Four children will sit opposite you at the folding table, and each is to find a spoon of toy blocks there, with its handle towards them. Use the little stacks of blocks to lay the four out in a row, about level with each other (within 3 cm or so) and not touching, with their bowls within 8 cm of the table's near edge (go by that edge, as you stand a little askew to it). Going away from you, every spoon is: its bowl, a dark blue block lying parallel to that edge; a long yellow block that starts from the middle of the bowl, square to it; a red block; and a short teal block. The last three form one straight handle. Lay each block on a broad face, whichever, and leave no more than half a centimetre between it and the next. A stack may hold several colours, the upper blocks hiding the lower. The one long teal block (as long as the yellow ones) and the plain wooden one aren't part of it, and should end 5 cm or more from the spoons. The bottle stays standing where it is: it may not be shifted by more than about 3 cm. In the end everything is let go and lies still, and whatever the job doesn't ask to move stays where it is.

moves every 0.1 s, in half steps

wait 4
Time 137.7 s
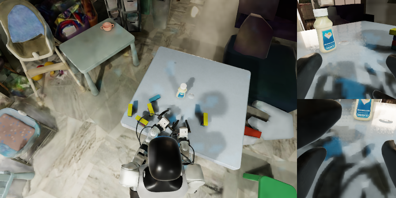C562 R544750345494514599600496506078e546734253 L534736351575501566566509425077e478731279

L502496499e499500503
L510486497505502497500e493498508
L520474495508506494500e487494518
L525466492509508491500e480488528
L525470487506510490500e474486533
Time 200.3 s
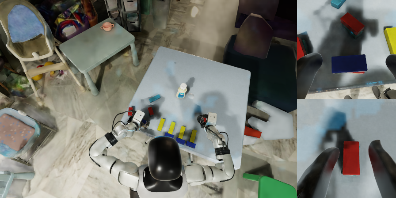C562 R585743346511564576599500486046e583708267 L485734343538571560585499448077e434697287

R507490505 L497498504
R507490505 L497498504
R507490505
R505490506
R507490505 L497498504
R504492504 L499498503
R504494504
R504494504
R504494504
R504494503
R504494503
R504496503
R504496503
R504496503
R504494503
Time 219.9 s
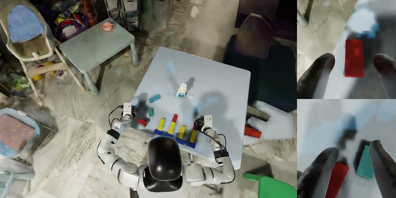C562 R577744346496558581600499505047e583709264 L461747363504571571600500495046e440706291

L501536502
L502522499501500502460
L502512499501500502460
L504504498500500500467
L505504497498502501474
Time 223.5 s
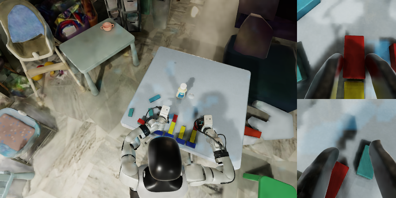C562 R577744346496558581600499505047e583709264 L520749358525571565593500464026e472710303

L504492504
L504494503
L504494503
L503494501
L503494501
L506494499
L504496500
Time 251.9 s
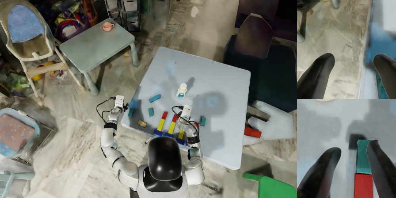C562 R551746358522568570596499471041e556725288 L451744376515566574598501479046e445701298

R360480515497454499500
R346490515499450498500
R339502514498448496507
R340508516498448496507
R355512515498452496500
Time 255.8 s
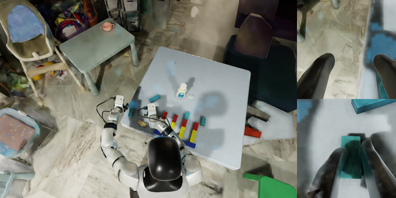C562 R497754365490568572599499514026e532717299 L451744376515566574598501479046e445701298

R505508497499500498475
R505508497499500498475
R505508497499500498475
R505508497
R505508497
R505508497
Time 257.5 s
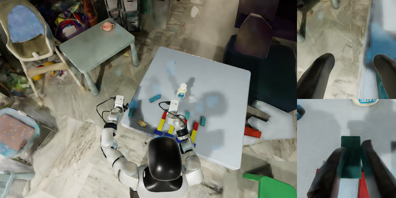C562 R537746366523569569596497472026e546721297 L451744376515566574598501479046e445701298

R570512505502526504490
R545516504502516504490
R519510502501508502490
R511502504
R504498503
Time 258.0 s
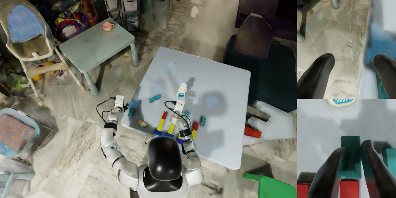C562 R545749366529569567593497463026e549721296 L451744376515566574598501479046e445701298

hold
R499496503
R499496503
R499496503
R499496503
R499496503
R501496502
R501496502
R499496503
R499496503
R499496503
R499496503
R499496503
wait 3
R501504502 L512502487500496500500
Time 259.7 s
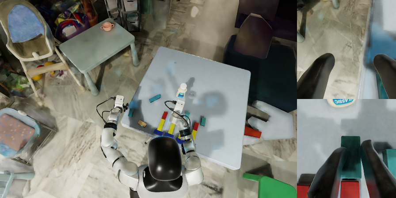C562 R545748367529569567593498462025e549721296 L451744376515566574598501479046e444701297

R500510504501498502490 L522504473500492500500
R499516503 L547502452501488497500
R497522499 L562498442503486496500
R498522492 L562494446502488495500
R497524486 L552488461504490496500
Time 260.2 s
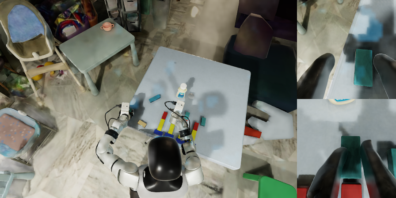C562 R545751367528569567593499463025e549722295 L460747365508567574599501488046e439705290

R496518487 L526488480504492498500
R496510491 L513488494
R497506495 L503490501
R497506495 L501494502
R497506495500500500517 L501494502
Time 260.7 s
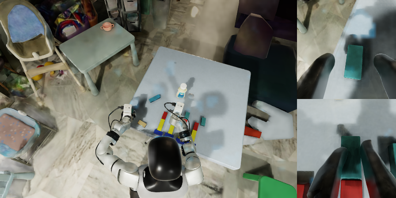C562 R544752366528569567593499463026e549723294 L462746363506566575600502491046e439706289

R498506496498500501517 L499494503
R502494495497500499514 L499494503
R504482494 L499494503
R526468485500496500500 L499494503
R549462478501494502500 L499494503
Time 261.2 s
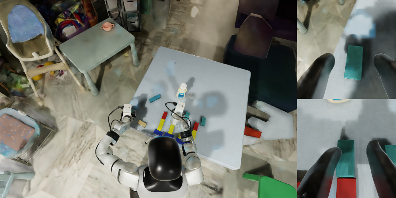C562 R547749364528568567593498463041e552723293 L462746363506566575600501491046e439706289

R580468460500490500500
R596478450498486501500
R611486444499484503507
R613490443500482504507
R607496446500484504500
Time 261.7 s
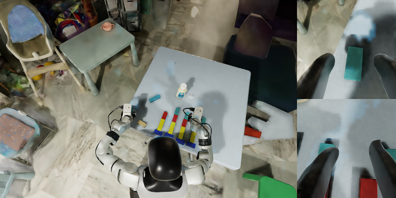C562 R572745353523569569596496471047e569720282 L462745363506565575600501491046e439706289

R598498451502486504500
R574498465503490505500
R562498476504494503500
R537498488
R522500491
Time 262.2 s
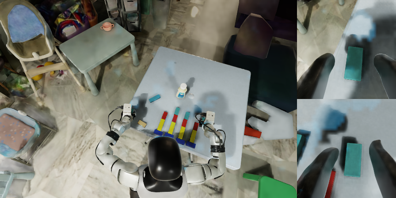C562 R584746347516569571598499479047e579715272 L462745363506565575600501491046e439706289

R513500494
R514500493
R513502494
R513502494
R514502493
R513502494
R513502494
R512502492
R512500492
R513500494
R512502492
R512502492
R512502492
R513500494
R513500494
R512502492
R513500494
R513500494
R513502494
R513500494
R513500494
R513500494
R513500494
R513510496493506499500 L502512499500504500500
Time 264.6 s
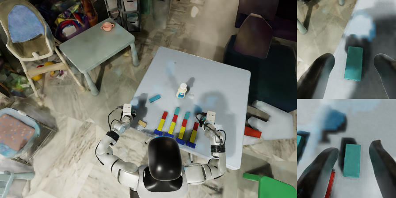C562 R585745347516569571598499479047e579715273 L462746363506565575600501491046e439706289

R514522497486510503500 L502522499500506500500
R513538500478512505500 L502536499500512500500
R511550499471514508500 L504546500500516500500
R509550496474512506500 L504544500500514500500
R510546493479510504500 L504538498501512502500
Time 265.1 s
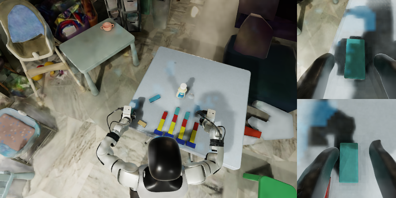C562 R587752348519578559596500470047e577714279 L462753363513565575599500483046e439708288

R507530492487504500460 L502524499501508502460
R503514496493502499460 L502514499501504502460
R499506498497500499467 L504506500500502500467
R501504497499500498475 L505506497500502500474
R499504498498500501475 L505506497498502501474
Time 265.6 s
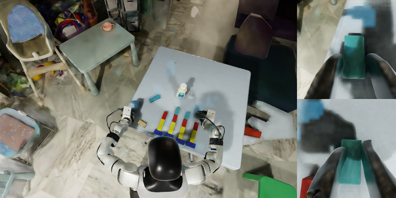C562 R588755348520580556595499469026e576714280 L462754363514565575598500482026e440709288

R499504498498500501475 L505506497498502501474
R498504496 L505506497
R498504496 L505506497
R498504496 L505506497
R498502496 L505506497
R492486502500498500490 L510490497
R488468504 L513476498
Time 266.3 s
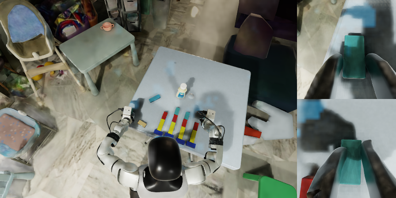C562 R588754348520581556595498469026e576714281 L463754363514566574598501481026e440709289

R480454514 L545464504500506500490
R477448521503502501490 L569456512502506499490
R470466529500508500490 L606458519502508499490
R461488533498510501490 L630466518499510498490
R471508526498508501490 L647474520500512500490
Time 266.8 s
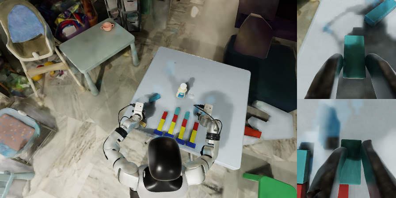C562 R581746354521580556594500465026e572713288 L485745366520565573596500473026e449708296

R483520515497506499490 L649486519499512503490
R494516505 L647496520499512503490
R496506504 L640502524500510504490
L614512526501506506490
L598518525502504504490
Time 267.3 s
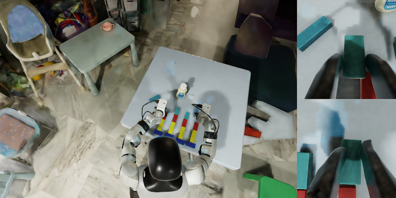C562 R580748355523581555593499463026e570714289 L520745370529566570593498463026e475706305

L555522521
L529522517504500504490
L503514514504500504490
L498502510504500504490
L494494510504500504490
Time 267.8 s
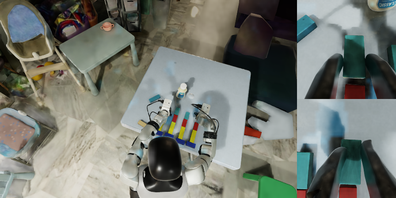C562 R580749355523581555593499463026e570714289 L525749371528567569593498464026e490702303

L503490505506504504490
L504490504506504504490
L508490503505504502490
L504494503504502504490
L504494503504502504490
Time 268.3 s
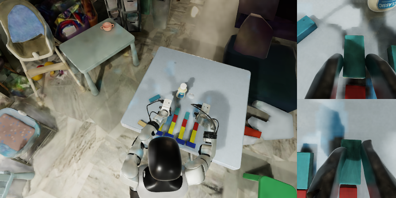C562 R580749355523581555593499463026e570714289 L525749372528567569593498464026e490702303

L505492502506504504490
L506490504505504502490
L510490502505504502490
L502494504
L504492503505504502490
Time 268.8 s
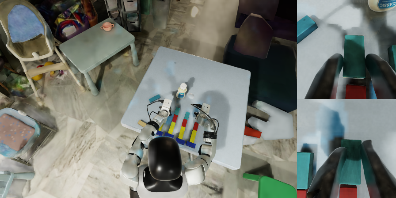C562 R580749355523581555593499463026e570714289 L525749372528566569593499464026e490702303

L505492502505504502490
L509492500504504503490
L505494502
L504496503
L504494503504504503490
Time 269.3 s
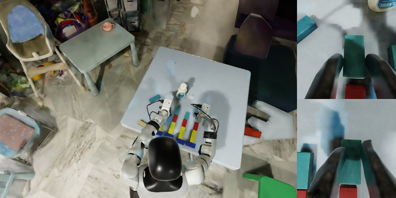C562 R580749355523581555593499463026e570714289 L525749372528567569593498464026e490702303

L504492503505504502490e496500502
L506490504506504504490
L505494502
L501496502
L505492502
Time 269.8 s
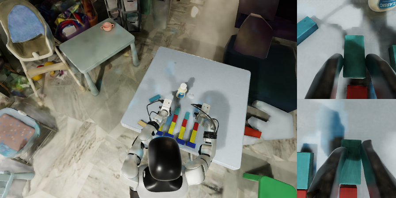C562 R580749355523581555593499463026e570714289 L525749372528566570593500463026e490702303

L508490503
L504496500
L501496502
L507492501
L504496503
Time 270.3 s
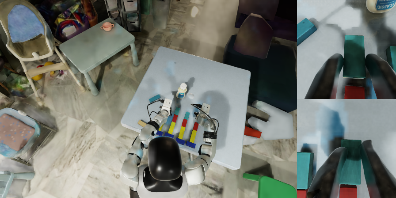C562 R580749355523581555593499463026e570714289 L525749372528566570593500463026e490702303

L501496502
L500494504
L508490503
L503496501
L504492503
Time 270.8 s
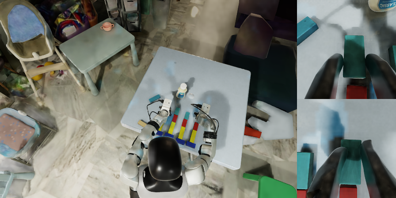C562 R580749355523581555593499463026e570714289 L525749372528566570593500463026e490702303

L507492501
L503496501
L503496501
hold
hold
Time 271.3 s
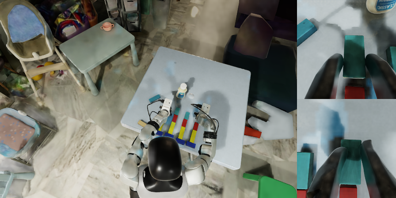C562 R580749355523581555593499463026e570714289 L525748372528566570593500463026e490702303

R497506499 L502502499504504503490
R494512496500496500490 L503508496504506503490
R494520492 L504516494503506501490
R496526487 L499518494
R498524487 L495516494
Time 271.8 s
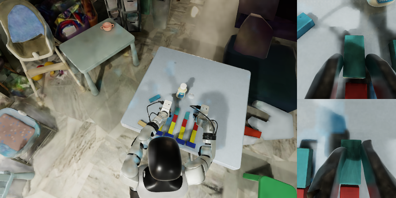C562 R579751354522580555594499465026e570716288 L525752370529566569592500461026e488704303

R496520488 L497514490
R498516487 L501506493
R498512487 L502502495
R500508491
R501504493
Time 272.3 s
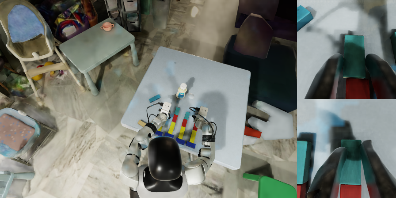C562 R577754353522580556594499466026e570718286 L524754369530566569592500461026e485707303

R504504494 L503498501503502501516
R504504494 L500500500503502501516
R502504495498500501517 L500490500503502501514
R502504495498500501517 L504478498
R503494496500500500514 L505462479500508500500
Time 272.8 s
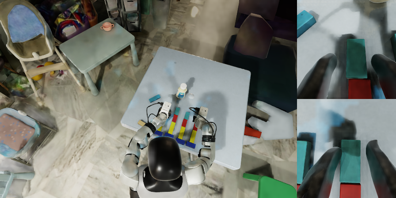C562 R577753353522580556594498466040e570718285 L524751369529565571591503460041e482707303

R504484496504500500500 L507448461497514499500
R514468502521502492508 L514434435496526497511
R524458508538504486507 L524426414496534496511
R529456512545506482505 L522420402496538496530
R526456516546506484500 L520416398494540496525
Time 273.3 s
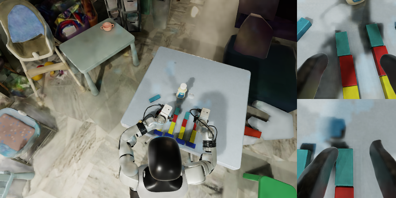C562 R581747354528566570593498464049e572720279 L524738355541567562582503443068e467706305

R517470512529504490500 L517422404494538496515
R509484504513502496500 L513428411496534497500
R504498500 L511438434498526496500
R505502497 L510448453498520496500
R506504495 L506466477498510496500e502502499
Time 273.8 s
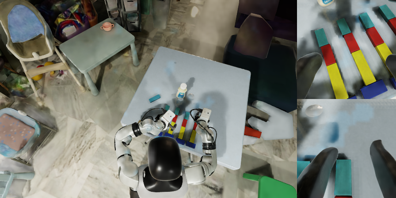C562 R581743355531558576593499463049e572721277 L526727339552569550568502427077e462702305

R506504495 L504480491e504508498
R506504495 L503486501
R506504495 L500488504
R506504495 L502490504
R506504495 L502490504
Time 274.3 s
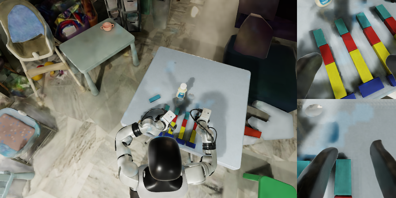C562 R582743355531558576593499463049e572721277 L526726338553569549567502426077e462703305

R505504497 L502490504
R504502498 L502490504
L502490504
L502490504
L502490504
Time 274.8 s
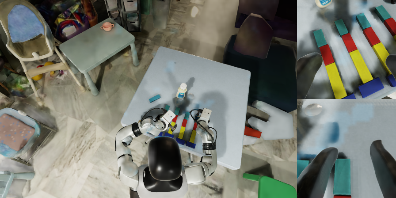C562 R582744355531558576593499463049e572721277 L527725339553569550568501426077e462703305

L501494502
hold
hold
hold
R496502491497492499500
R488502486496484500500
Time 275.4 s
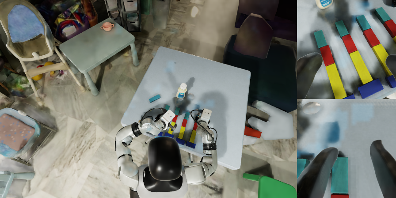C562 R582744354530559575593497464049e573720275 L526725339553568550568501427077e462703305

R470500471495466503500
R453500459492452506500
R438500444489434505500
R427498436487424506500
R420498426486414503500
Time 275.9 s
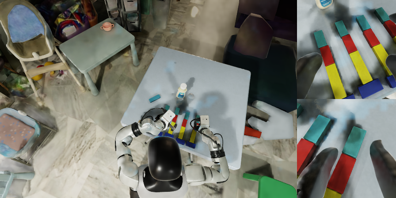C562 R572746341496567574600497508049e581713265 L527725339554568550568500427077e462703305

R418496422485410501500
R419494420486408498500
R420496417487408497500
R425498421488412495500
R430500423491414491500
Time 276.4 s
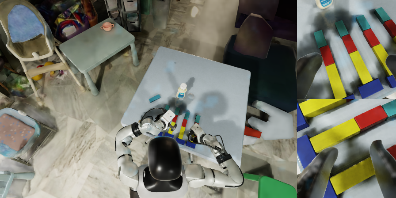C562 R554746322455576547571498570049e587699259 L527725339554568550568500427077e462703305

R441502431491426491500
R450504436494436492500
R465504453496454496500
R476504465496468497500
R488504481497486499500
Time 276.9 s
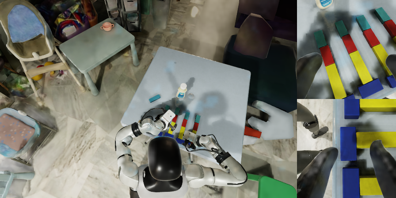C562 R545747311445580524538498592049e588693261 L527725339554568550568500427077e462703305

R494502492
hold
hold
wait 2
R502506499
R503510501
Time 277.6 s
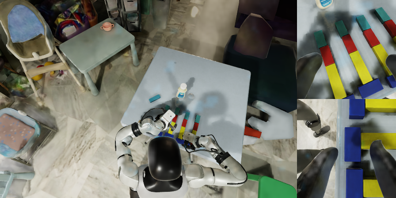C562 R544747310445580523537499593049e588694261 L527725339554568550568500427077e462703305

R504518503
R504524504
R505530502
R507530501497502499500
R506526499
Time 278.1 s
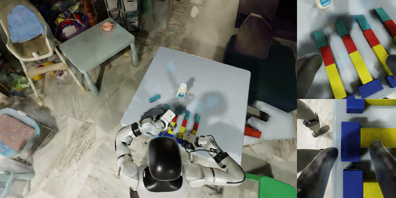C562 R545752311445580523538499593049e587697262 L527725339554568550568500427077e462703305

R504520500
R502512499500500500460
R501504502500500500460
R500502500500500500465
R500500500500500500475
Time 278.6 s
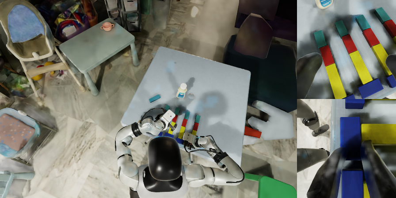C562 R545754311445581523538499593026e587698262 L527725339554568550568500427077e462703305

R500500500500500500475
R500500500500500500475
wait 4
R498500501
R496500502
R493500504
R490500503
R494502501
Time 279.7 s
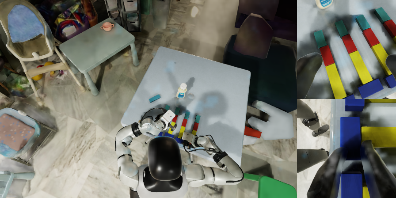C562 R545754312446581522537499593026e587698263 L527725339554568550568500427077e462703305

R497502499
R497500499501500502517
R500500500501500502517
R500492500500500500516
R502484499
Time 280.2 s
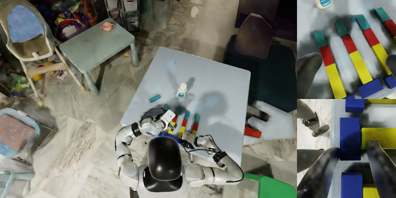C562 R545754312446581522537499593043e587698263 L527725339554568550568500427077e462703305

R505468497
R507456496
R508448498502502504512
R506446499502502504512
R504454504504500503507
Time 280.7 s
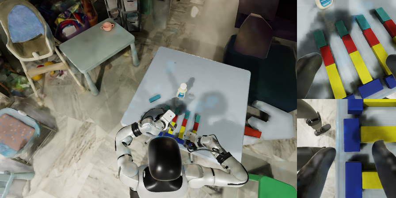C562 R547745310446581522538500593055e588691260 L527725339554568550568500427077e462703305

R504462507
R502480504
R501490502
R498496501
hold
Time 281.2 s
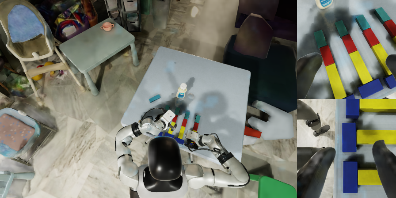C562 R547742310446581523537499593055e588690260 L527725339554568550568500427077e462703305

hold
hold
hold
hold
hold
hold
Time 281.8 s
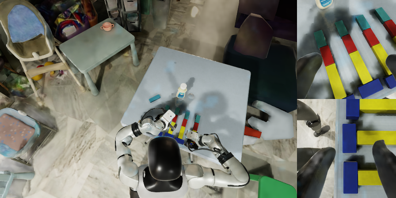C562 R547742311445581523537499593055e588690260 L527725339554568550568500427077e462703305

hold
hold
hold
hold
hold
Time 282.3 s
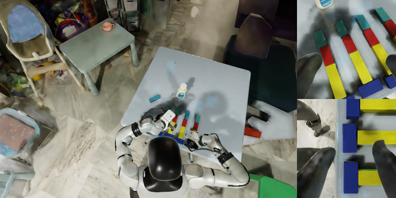C562 R547742310445581523537499593055e588690260 L527725339554568550568500427077e462703305

hold
hold
hold
hold
hold
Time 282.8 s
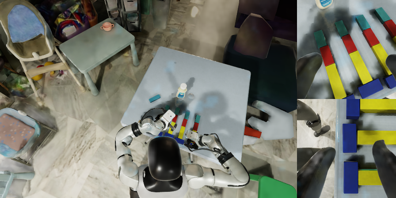C562 R547742310445581523537499593055e588690260 L527725339554568550568500427077e462703305

done
